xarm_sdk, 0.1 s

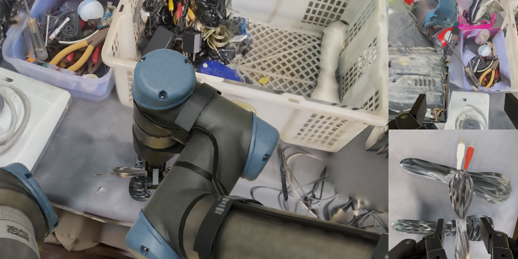R 269 46 60, 0 0 -100, -97 -22 0, 44. L 376 395 435, 49 0 -87, 1 -100 1, 88. Camera -1 1 797, 44 -1 -90, 21 -97 12
right.set_servo_cartesian([269.3, 46.2, 60.1, 180.0, 0.0, -77.1])
right.set_gripper_position(429)
left.set_servo_cartesian([375.5, 394.8, 434.8, 179.3, -29.2, 1.2])
left.set_gripper_position(850)

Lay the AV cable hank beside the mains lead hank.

right.set_servo_cartesian([269.2, 46.0, 42.3, 180.0, -0.1, -77.1])
right.set_gripper_position(432)
